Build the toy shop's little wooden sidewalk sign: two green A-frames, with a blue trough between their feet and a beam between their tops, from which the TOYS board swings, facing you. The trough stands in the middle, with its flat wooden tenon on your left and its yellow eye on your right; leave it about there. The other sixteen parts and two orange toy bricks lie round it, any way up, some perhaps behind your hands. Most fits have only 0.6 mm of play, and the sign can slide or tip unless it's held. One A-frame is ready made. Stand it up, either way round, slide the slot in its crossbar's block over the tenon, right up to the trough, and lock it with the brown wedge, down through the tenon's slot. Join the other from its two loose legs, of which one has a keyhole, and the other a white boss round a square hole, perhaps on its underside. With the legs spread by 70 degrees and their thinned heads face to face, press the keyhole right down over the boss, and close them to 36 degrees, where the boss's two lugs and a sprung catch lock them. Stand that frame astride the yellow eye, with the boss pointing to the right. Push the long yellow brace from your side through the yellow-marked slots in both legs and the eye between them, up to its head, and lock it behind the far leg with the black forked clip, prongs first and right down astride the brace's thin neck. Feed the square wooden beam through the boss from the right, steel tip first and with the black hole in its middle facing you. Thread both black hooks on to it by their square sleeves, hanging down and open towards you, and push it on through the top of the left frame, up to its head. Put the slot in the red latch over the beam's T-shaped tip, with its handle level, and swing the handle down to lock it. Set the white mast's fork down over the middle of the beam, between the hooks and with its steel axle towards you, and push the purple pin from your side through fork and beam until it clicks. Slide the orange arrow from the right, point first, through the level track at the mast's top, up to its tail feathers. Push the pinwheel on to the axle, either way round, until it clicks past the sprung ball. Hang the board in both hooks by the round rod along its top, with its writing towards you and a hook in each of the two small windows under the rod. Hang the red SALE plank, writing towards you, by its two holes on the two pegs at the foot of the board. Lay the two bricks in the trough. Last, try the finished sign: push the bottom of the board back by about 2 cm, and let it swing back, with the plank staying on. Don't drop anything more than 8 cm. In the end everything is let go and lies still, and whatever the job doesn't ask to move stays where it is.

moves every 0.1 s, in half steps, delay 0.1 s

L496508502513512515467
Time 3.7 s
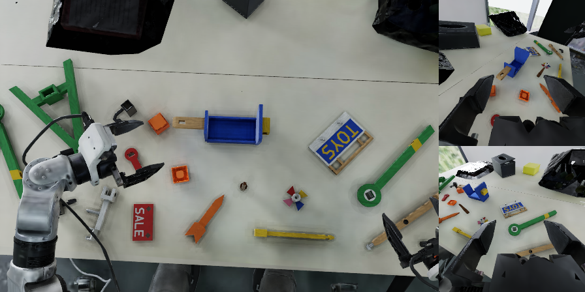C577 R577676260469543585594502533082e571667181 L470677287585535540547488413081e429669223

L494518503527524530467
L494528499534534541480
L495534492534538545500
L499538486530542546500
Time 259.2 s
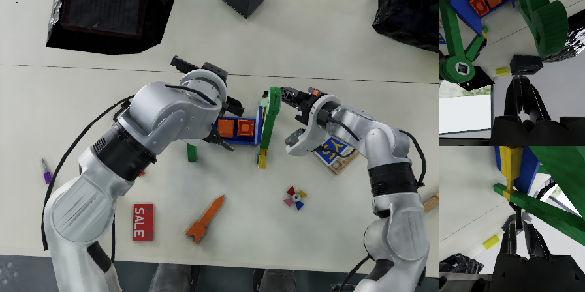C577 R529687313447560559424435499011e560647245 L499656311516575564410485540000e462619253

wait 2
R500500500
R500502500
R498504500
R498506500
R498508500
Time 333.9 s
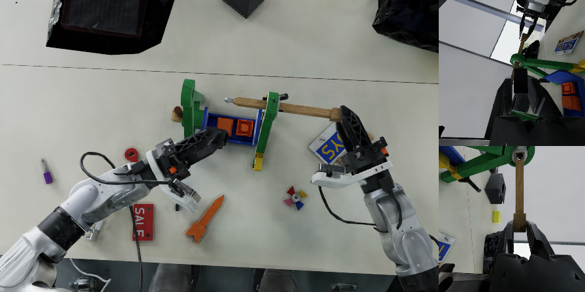C577 R547664297464503593500400503018e579661210 L500663288586493550518597483019e429659233

L489484563531472533490
L493480563520482516490
L503480560512492505490
L504482546506498497490
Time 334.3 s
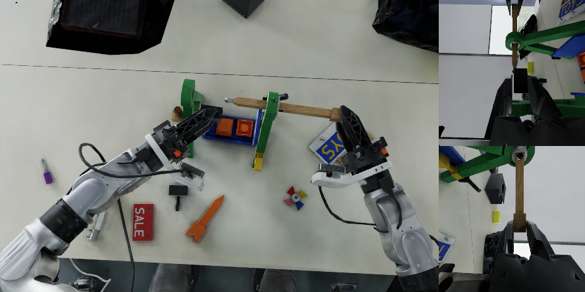C577 R547664297464503593500400503018e579661210 L498664298580500560500600499019e430658236

L502482528
L503480514
L507476507506502495490
L508474503506502495490
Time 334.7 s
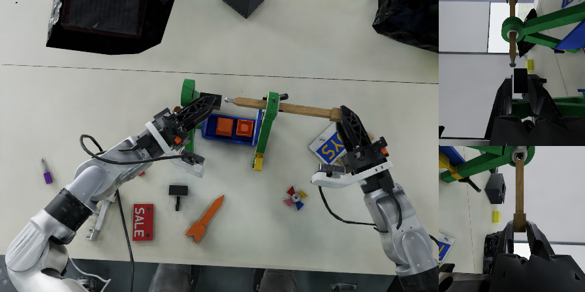C577 R547664297464503593500400503018e579661210 L498665303579502561499600499019e432659239

L508474501506500495490
L508472503506500495490
L510472501508502495490
L506476501506502495490
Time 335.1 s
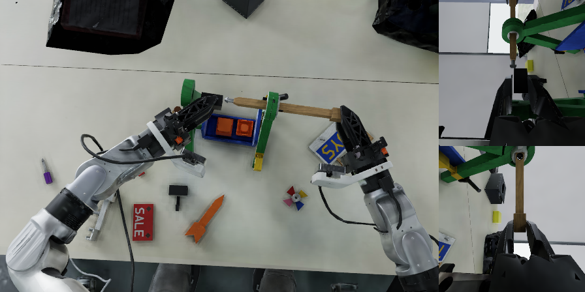C577 R547664297464503593500400503018e579661210 L498664303579501561499600499019e433659239

L502484502
L500490502
L500494502
hold
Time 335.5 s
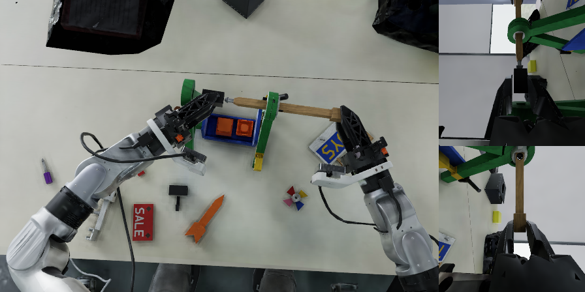C577 R547664297464503593500400503018e579661210 L499662303580499560500600501019e433658240

hold
hold
L500502498500496500490
L502502496502494500490
L504502496
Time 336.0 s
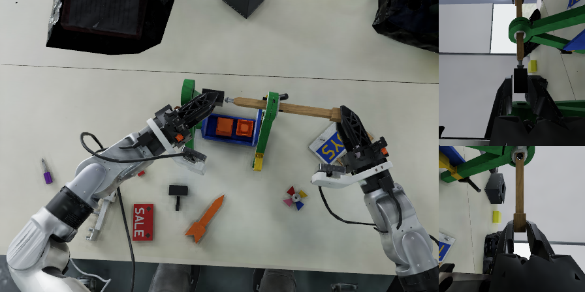C577 R547664297464503593500400503018e579661210 L499662303579498561501600501019e433659240

L502504498
L504504498
L508504495
L512504495
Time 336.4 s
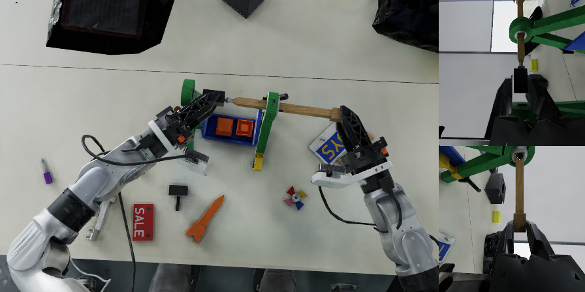C577 R547664297464503593500400503018e579661210 L499661303578497562502600502019e433659239

L516506495
L516506495
L517506492
L519502492
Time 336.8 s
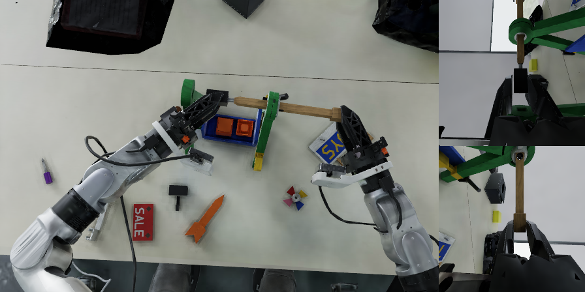C577 R547664297464503593500400503018e579661210 L501662303577498563502600502019e434660240

L517502492
L518502494
L518502494
L518502494
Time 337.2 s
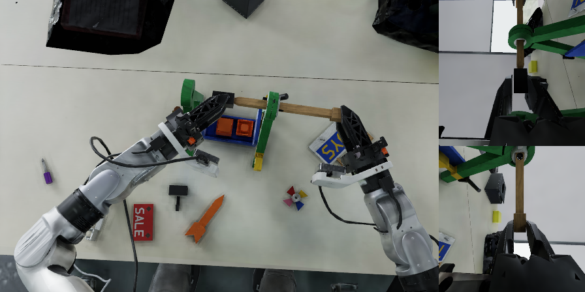C577 R547664297464503593500400503018e579661210 L503662302578498563502600501019e435661240

L516502495
L518502494
L517502492
L511500493
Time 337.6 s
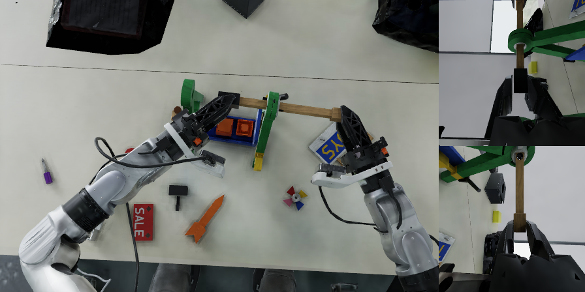C577 R547664297464503593500400503018e579661210 L506662302578498563502600501019e436661241

L507500493
L506500495
L506500495
L506500495
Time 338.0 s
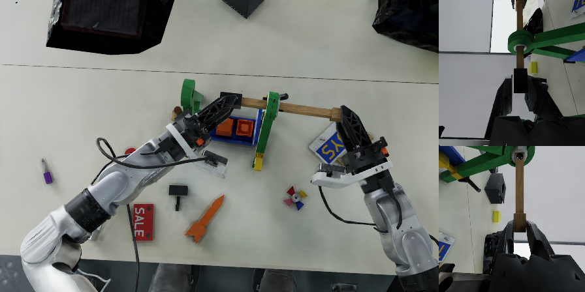C577 R547664297464503593500400503018e579661210 L506662302578498563502600501019e436662241

L504500496
L504500496
L504500496
L504500498
L508500497
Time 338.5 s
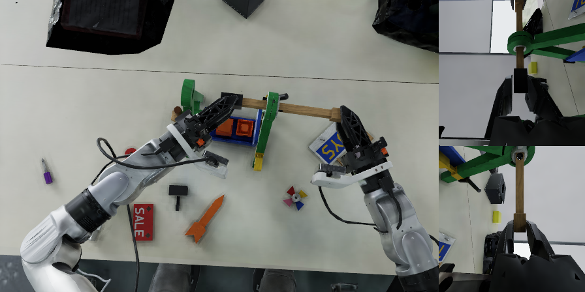C577 R547664297463503593500400503018e579661210 L506662302578498563501600502019e436662241

L512500497
L512500497
L512500497
L514500497
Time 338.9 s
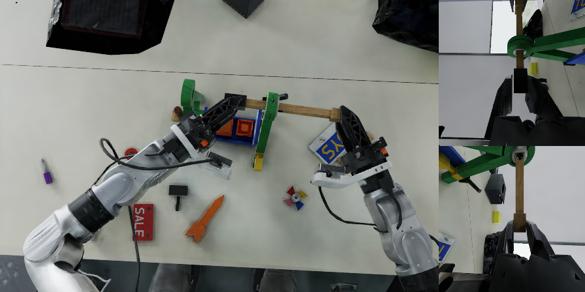C577 R547664297463503593500400503018e579661210 L508662301578498563501600502019e437662242

L514500497
L514500497
L516500497
L514500497
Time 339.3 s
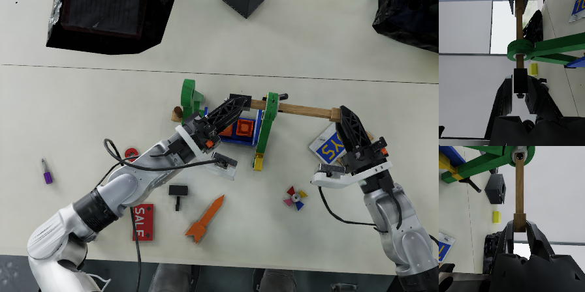C577 R547664297463503593500400503018e579661210 L510662301578498563501600502019e438663243

L512500497
L514500497
L510500497
L506500497
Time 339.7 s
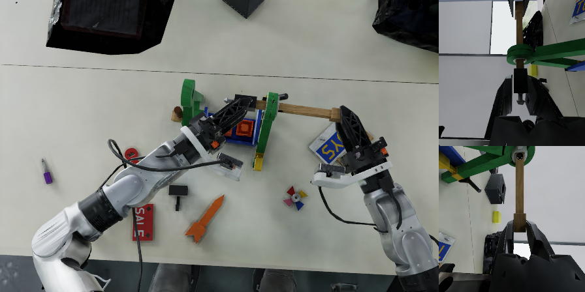C577 R547664297463503593500400503018e579661210 L512662301578498563501600502019e439663243

hold
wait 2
L502500498500502500524
L502500498500502500524
L500500500500502500520
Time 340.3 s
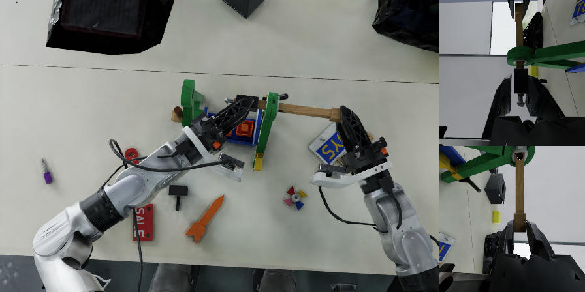C577 R547664297464503593500400503018e579661210 L513662300578498562501600502030e440664243

L496502502
L496504502
L496504504
L496504504
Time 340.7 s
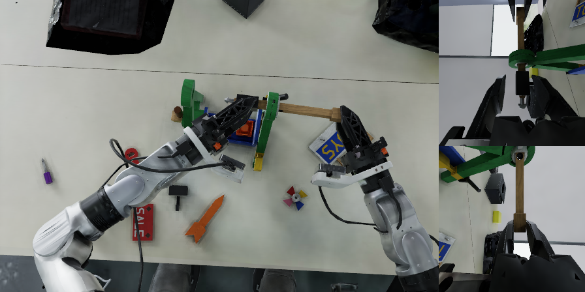C577 R547664297464503593500400503018e579661210 L513661300579498561501600502041e440663244

L496504504
L498502502
hold
hold
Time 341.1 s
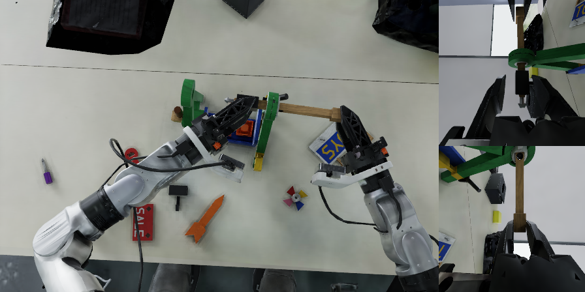C577 R547664297464503593500400503018e579661210 L513661300579498561501600502041e439663243

hold
L481502488
L464502473
L454500462
L460492455500504496500
L464494459490504497496
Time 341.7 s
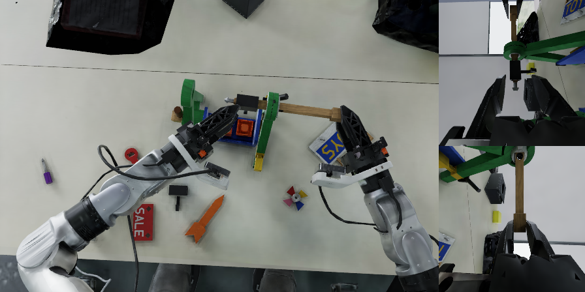C577 R547664297464503593500400503018e579661210 L506664297578501563498600501041e434662239

L469502463478504500500
L473522466458502506500
L475540468443502511500
L473552464433500514500
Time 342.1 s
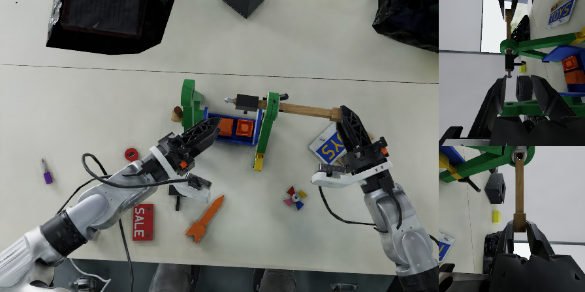C577 R547664297464503593500400503018e579661210 L499667292577514562494599485039e428657233

L470560460431498516500
L466562457431496514500
L462564455429496514500
L458560456429494510500
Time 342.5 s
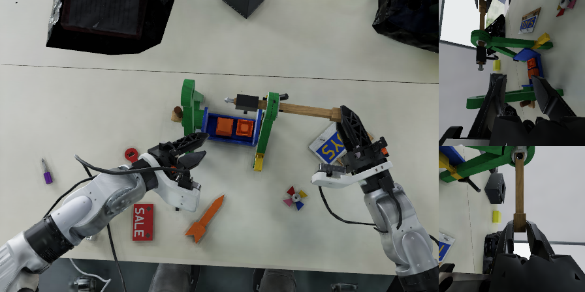C577 R547664297464503593500400503018e579661210 L493677286573546551484583447039e425652231

L456554458428490508500
L455550464428486504500
L457548466428486500500
L459546469429484496500
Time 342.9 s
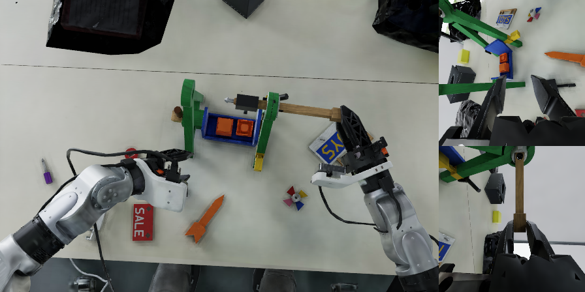C577 R547664297464503593500400503018e579661210 L485687278567568530483553417039e424649230

L459546469429484492500
L465546471435484490500
L467544473439484491500
L476534478455488494500
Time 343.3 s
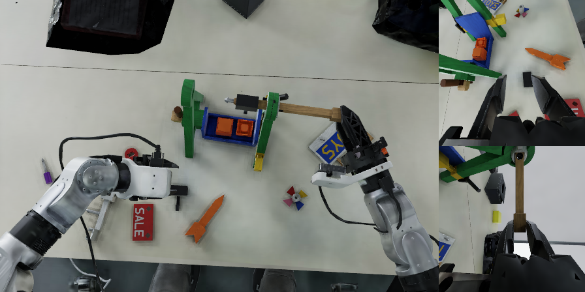C577 R547664297464503593500400503018e579661210 L479696273568573507492517402039e424650230

L483524485472492496500
L493510493488496497500
L497506494494496497500
L502502496
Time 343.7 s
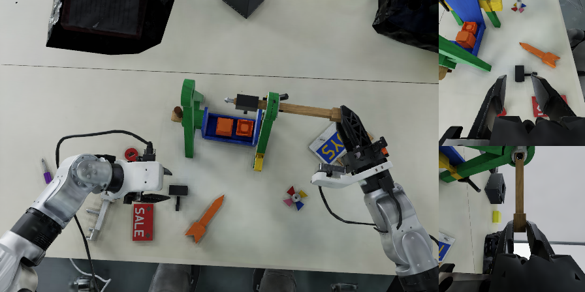C577 R547664297464503593500400503018e579661210 L476699271569572499496502400039e425652231

L500502498
hold
hold
L508514499498500500500
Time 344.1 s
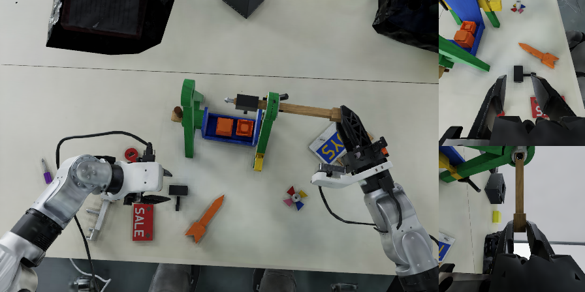C577 R547664297464503593500400503018e579661210 L476699270570572498497500400039e425653231

L516526499
L520534498
L514530501
L512526501
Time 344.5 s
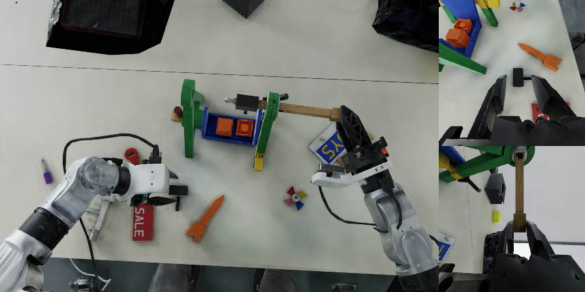C577 R547664297464503593500400503018e579661210 L479703270570571497496499400039e426655231

L506518499
L506516499
L506516499
L508518499
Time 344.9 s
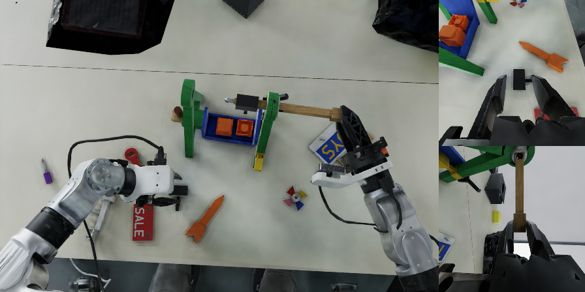C577 R547664297464503593500400503018e579661210 L480706270570572497497500400039e427657232

L508518499
L508520497
L504516498
L502510498
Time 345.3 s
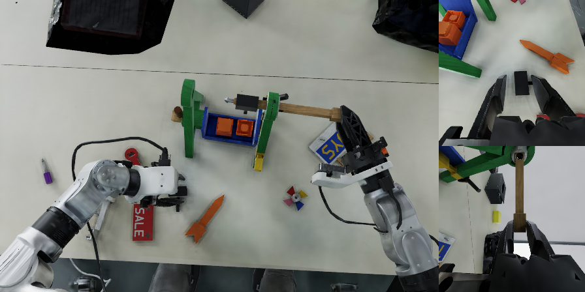C577 R547664297464503593500400503018e579661210 L481708270570572497497499400039e428659233

L502504500
hold
hold
L502502498500502502460
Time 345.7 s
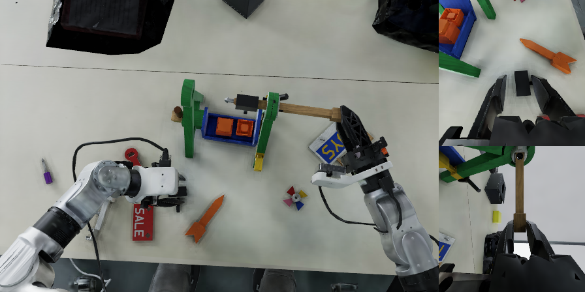C577 R547664297464503593500400503018e579661210 L482709270570572497497499400039e428659233

L500502500502502500460
L500500500502502500475
L502498500502502500481
L500500500500500500481
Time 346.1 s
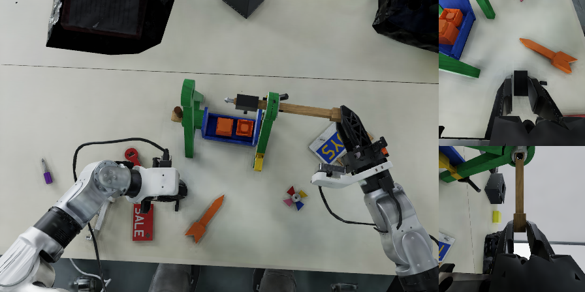C577 R547664297464503593500400503018e579661210 L482709270569572497496500400019e428659233

L500500500500500500481
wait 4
L494472501
L488444499
L497420508520504498490
L513414515538510497490
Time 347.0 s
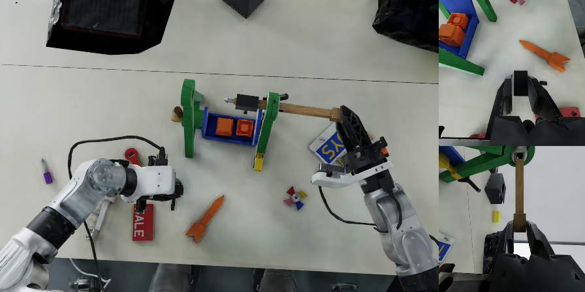C577 R547664297464503593500400503018e579661210 L480704270568573499496502400019e427656232

L530418521556514497490
L536420525566516498490
L539428529572514498490
L537432531572512496490
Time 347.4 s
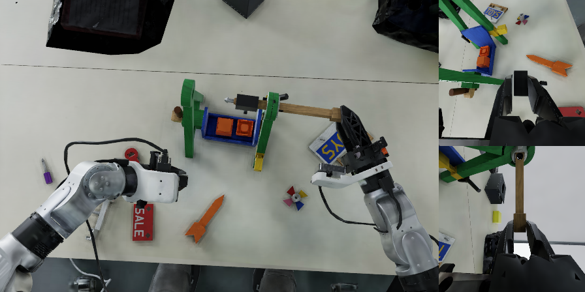C577 R547664297464503593500400503018e579661210 L484691274570570516489532406019e424649230

L537434535572508494490
L533438537572506492490
L532434539571506490490
L530432542571504490490
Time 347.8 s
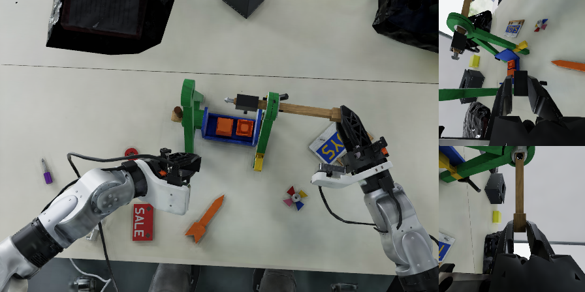C577 R547664297464503593500400503018e579661210 L490679280573555540488568428019e424648229

L528430542571504488490
L524432544571502486490e511534509
L520438548573502486490e515544513
L513448553571498486490
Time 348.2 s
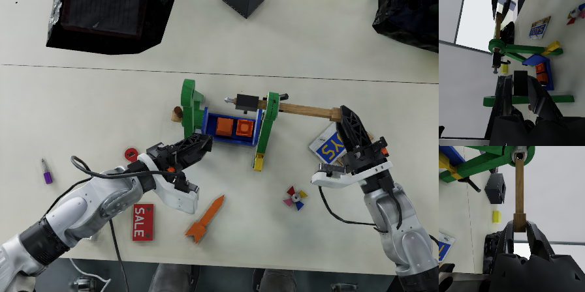C577 R547664297464503593500400503018e579661210 L496668287578528556494592462019e425652231

L509466555563496490490
L511480555554498493490
L509494555532498497490
L505502556514500501490
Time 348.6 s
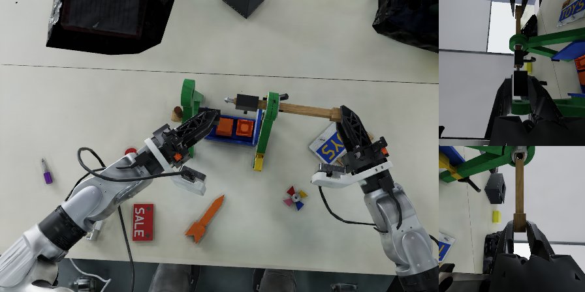C577 R547664297464503593500400503018e579661210 L498661296579501562501600497019e429659234

L500504540
L498504526
L497502512
L501496506
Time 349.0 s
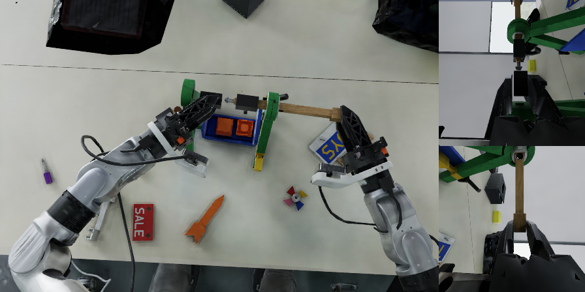C577 R547664297464503593500400503018e579661210 L499662302579500562500600500019e433660239

L500496502
L500494502
L500494502
L500494502
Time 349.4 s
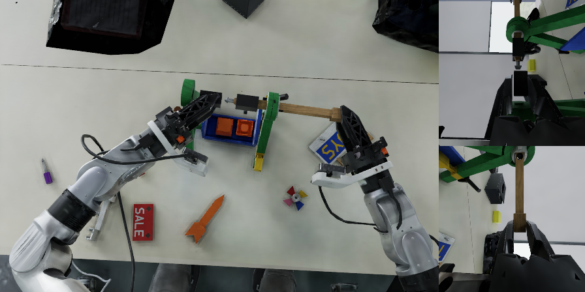C577 R547664297464503593500400503018e579661210 L499663303579500562500600500019e433660239

L500494502
L500496502
hold
hold
